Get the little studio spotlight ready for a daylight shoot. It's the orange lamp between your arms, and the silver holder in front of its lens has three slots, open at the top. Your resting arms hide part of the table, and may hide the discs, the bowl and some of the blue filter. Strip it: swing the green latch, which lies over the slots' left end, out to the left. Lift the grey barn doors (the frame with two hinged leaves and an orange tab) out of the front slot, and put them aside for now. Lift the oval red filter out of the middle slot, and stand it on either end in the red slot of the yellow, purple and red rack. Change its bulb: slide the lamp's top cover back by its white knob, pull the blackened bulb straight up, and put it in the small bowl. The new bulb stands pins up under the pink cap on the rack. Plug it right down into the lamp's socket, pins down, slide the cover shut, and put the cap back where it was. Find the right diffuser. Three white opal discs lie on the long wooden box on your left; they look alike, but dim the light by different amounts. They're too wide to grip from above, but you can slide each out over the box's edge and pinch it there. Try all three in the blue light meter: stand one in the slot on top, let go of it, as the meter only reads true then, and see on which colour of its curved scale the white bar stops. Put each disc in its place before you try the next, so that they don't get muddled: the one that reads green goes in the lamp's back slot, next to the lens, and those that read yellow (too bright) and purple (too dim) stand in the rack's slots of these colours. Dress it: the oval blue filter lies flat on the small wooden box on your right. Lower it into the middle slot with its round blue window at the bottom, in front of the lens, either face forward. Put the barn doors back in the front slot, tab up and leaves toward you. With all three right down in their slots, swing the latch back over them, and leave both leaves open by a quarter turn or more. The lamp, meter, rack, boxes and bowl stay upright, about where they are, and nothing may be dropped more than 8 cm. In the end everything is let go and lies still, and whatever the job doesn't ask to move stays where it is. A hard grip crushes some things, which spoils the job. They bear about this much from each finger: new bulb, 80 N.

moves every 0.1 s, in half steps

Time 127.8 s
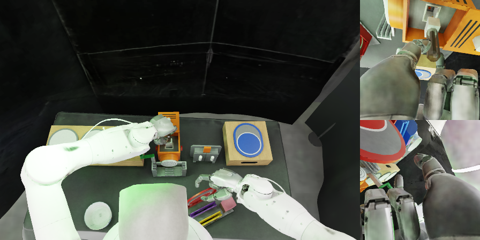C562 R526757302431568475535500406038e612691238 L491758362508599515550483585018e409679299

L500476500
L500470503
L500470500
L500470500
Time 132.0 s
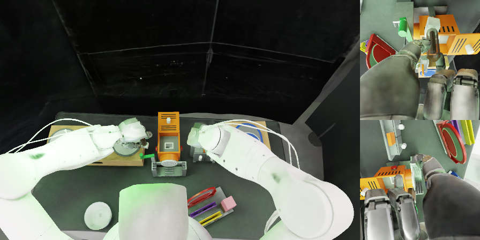C562 R528734339535593512565485425038e571641266 L463748351514597519568477570018e398657284

L432488460502510496490e476468458
L449488466502508496490e482476465
L471492480502504496490e489486480
L489496493e497496493
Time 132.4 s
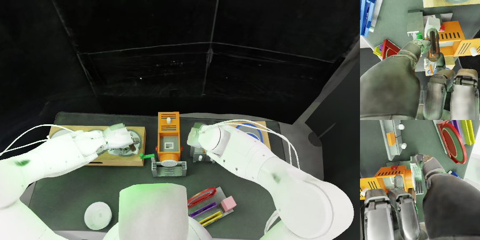C562 R528734339535593512565485425038e571641266 L454746345517597520570474566018e394652278

hold
hold
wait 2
L493512488497502503490e503498500
L468540451490510510490e506492498
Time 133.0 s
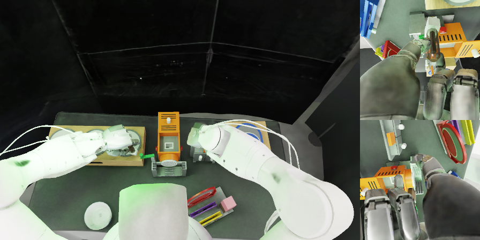C562 R528734339535593512565485425038e571641266 L452749342516597517572477566018e395652277

L437570404480518519490e508486494
L414582366470520524490e509482492
L400574342465522523490e512478490
L396556334462520520490e514478489
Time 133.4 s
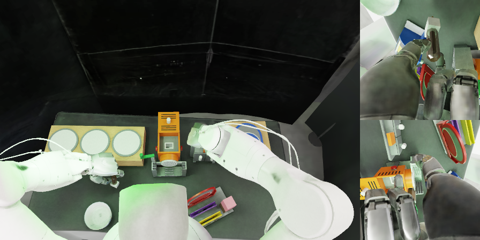C562 R528734339535593512565485425038e571641266 L433764313500600493583503556018e397648276

L407534344466516515490e511478488
L428516373472510510490e510482490
L458504423482506507490e507488492
L486500470494502502490e503496497
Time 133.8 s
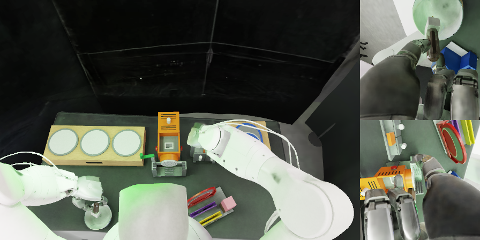C562 R528734339535593512565485425038e571641266 L421768291493597477586518548018e398645274

L498500494
hold
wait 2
L498512501
L497522500
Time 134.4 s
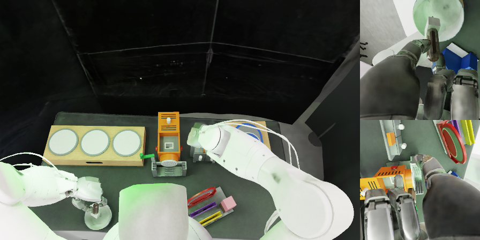C562 R528734339535593512565485425038e571641266 L421769291493597477586518548018e398646275

L499526496
L500518497
L502516499
L500518500
